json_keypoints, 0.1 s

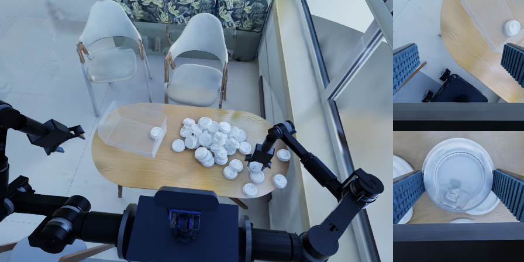R 464 -332 50, 0 1 -100, -23 -97 0, 73. L 308 497 426, 31 -1 -95, 61 -76 21, 84. Camera -133 -24 1296, 54 3 -84, 9 -100 3
{"right": {"points": [464.7, -332.9, 169.5, 474.9, -287.2, 49.7, 454.0, -377.3, 49.3]}, "left": {"points": [270.0, 497.4, 540.3, 339.7, 456.8, 437.3, 275.6, 536.2, 415.5]}}

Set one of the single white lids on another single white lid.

{"right": {"points": [433.4, -350.8, 159.5, 439.8, -306.3, 39.7, 425.9, -394.2, 39.4]}}
